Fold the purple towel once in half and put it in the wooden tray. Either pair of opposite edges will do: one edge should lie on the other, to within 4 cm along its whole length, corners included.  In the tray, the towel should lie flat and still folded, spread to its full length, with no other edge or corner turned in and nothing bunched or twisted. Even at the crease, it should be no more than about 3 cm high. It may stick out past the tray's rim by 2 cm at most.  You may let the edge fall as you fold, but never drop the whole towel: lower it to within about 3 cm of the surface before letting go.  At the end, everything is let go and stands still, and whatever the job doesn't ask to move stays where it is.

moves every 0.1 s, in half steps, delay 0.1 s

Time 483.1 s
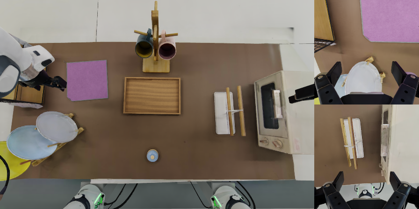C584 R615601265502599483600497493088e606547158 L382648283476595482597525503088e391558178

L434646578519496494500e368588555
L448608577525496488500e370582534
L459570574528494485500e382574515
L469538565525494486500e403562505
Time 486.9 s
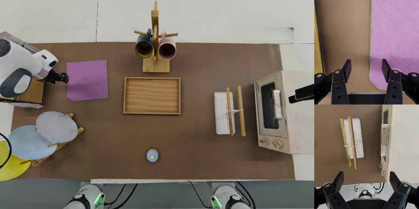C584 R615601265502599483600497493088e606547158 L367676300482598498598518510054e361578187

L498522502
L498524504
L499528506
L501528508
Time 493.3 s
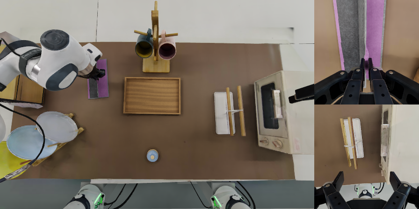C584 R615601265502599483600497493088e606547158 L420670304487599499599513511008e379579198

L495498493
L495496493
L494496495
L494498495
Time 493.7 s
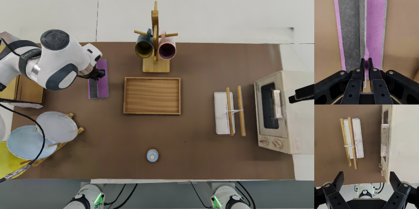C584 R615601265502599483600497493088e606547158 L420670304487599499599513511008e379579198

L496498498
L498498496
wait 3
L498500496
L510500505500502500540
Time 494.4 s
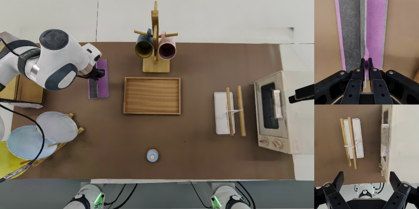C584 R615601265502599483600497493088e606547158 L419670304487599499599513511008e379579198

L521500512500502498540
L536500522501502494540
L547502531501500490531
L551512535501500486519
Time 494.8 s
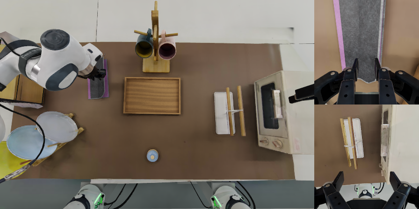C584 R615601265502599483600497493088e606547158 L421669304487599499599513510043e380579198

L550524539500500482507
L541552534498498478500
L533574529498498476500
L528586527498498478500
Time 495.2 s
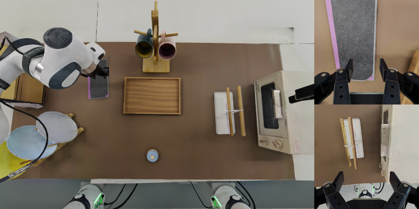C584 R615601265502599483600497493088e606547158 L425670306490599500599510510050e380581199

L522588522500498480500
L518574520500498484500
L514562517501500488500
L513546515501500492500
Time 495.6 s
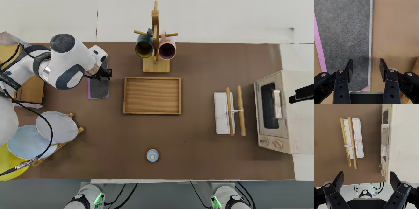C584 R615601265502599483600497493088e606547158 L426680307496600499599504511050e378586202

L511538515503500494500
L511530515503500494500
L511526515503500494500
L511522515
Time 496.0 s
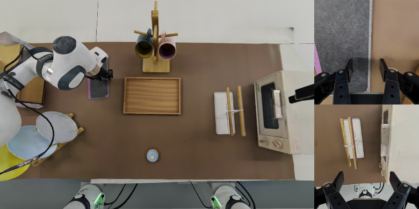C584 R615601265502599483600497493088e606547158 L427683307498600499599503511050e378587203

L511522515
L511522515
L509520513
L507516511
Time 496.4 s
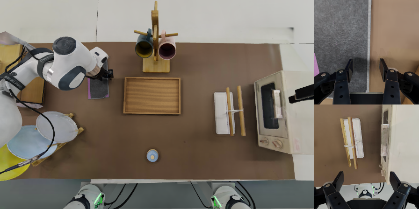C584 R615601265502599483600497493088e606547158 L427684308499600499599501511050e378588203

L505508509
L503500508
L501494508
L501496506
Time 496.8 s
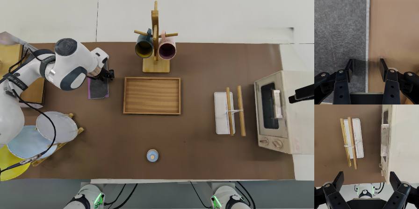C584 R615601265502599483600497493088e606547158 L428686308500600500599500511050e377590204

L500498504
hold
hold
hold
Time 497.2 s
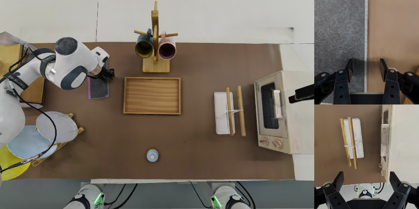C584 R615601265502599483600497493088e606547158 L428686309500600500599500511050e378590204

L498500496
L498498496
L498498496
L498498496
L498498496
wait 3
L500498498500500500460
L500498498500500500460
L500498498500500500460
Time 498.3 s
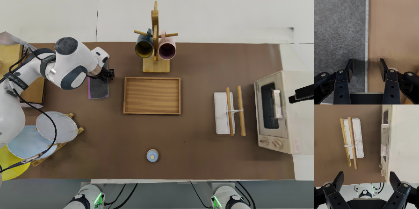C584 R615601265502599483600497493088e606547158 L428686309500600500599500511042e378590204

L502498498500500500465
L502498498500502500480
L502498498500502500490
L500500498500500500491
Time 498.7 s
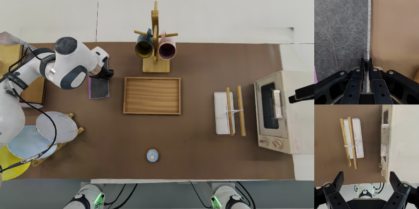C584 R615601265502599483600497493088e606547158 L428686309500600500599500511009e378590204

L500500498500500500491
L500500498500500500491
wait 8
L496472496
L491446493
L485406485
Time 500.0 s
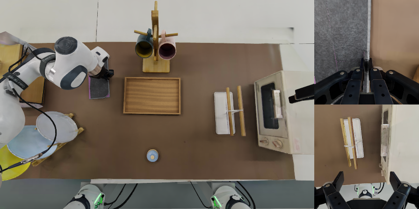C584 R615601265502599483600497493088e606547158 L428685309500600500599500510009e378589204

L478374478
L481366466500528500491
L486372456500556500491
L498386440498578500491
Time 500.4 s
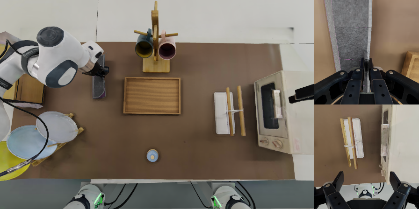C584 R615601265502599483600497493088e606547158 L427669308500600501600500502009e376584200

L507396428498586500491
L526412424498590500491
L540424423498590500491
L557444429498590502491
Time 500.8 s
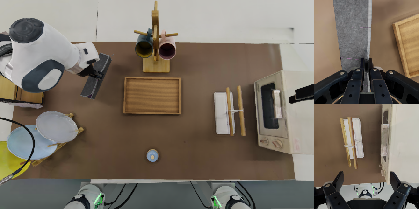C584 R615601265502599483600497493088e606547158 L429653300500600501591501458009e374576193

L571460437500592502491
L586478444502592502491
L595490451504592504491
L600498464506592505491
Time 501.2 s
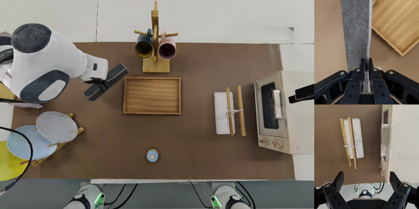C584 R615601265502599483600497493088e606547158 L442646291500600501560501420009e374573191

L607502474508594505491
L624506484508578503491
L637510491506564501491
L653514499504542498491
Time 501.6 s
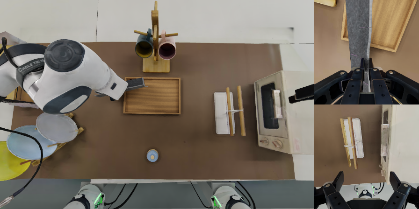C584 R615601265502599483600497493088e606547158 L461646284497600505515506401009e381573193

L662518508504528496491
L651518519502516496491
L638518524503512494491
L608516527500506496491
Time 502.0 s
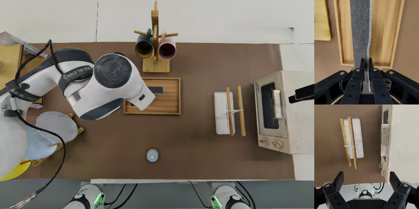C584 R615601265502599483600497493088e606547158 L481647282498600509501509400009e391576198

L584514526
L550510525
L528508525
L512506523498496496491
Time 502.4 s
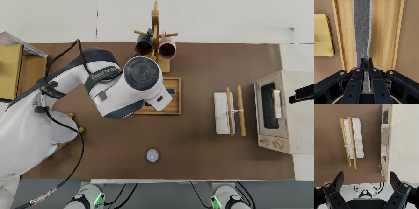C584 R615601265502599483600497493088e606547158 L494649282499600509498509400009e400579201

L506504521
L504504518
L504504517
L507504515
